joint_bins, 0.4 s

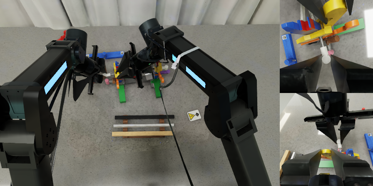R joints 22 152 128 -50 -49 117, 469 80 154, -11 78 -62, 99 7 -8, 20. L joints -6 140 104 -41 20 -86, 499 136 103, 18 -35 -92, -95 17 -25, 15. Camera 148 36 761, 37 -4 -93, -9 -100 0

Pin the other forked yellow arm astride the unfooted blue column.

128 128 128 128 128 128 99 127 129 130 128 128 127 0
